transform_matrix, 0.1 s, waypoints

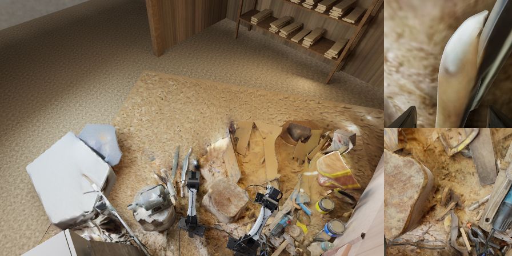R 275 -240 329, 47 -1 -88, -2 -100 0, 98. L 337 315 -167, -4 3 -100, 35 -94 -4, 53. Camera -429 22 1846, 57 23 -79, 37 -93 0
right matrix: 0.883 -0.015 0.470 0.275 -0.012 -1.000 -0.010 -0.240 0.470 0.003 -0.883 0.329; gripper: 0.098
left matrix: 0.938 0.346 -0.038 0.337 0.347 -0.937 0.032 0.315 -0.024 -0.044 -0.999 -0.167; gripper: 0.053

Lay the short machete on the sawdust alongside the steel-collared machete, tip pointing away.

right matrix: 0.883 -0.015 0.470 0.275 -0.012 -1.000 -0.009 -0.240 0.470 0.003 -0.883 0.329
left matrix: 0.936 0.350 -0.042 0.334 0.351 -0.936 0.022 0.314 -0.032 -0.035 -0.999 -0.158; gripper: 0.055
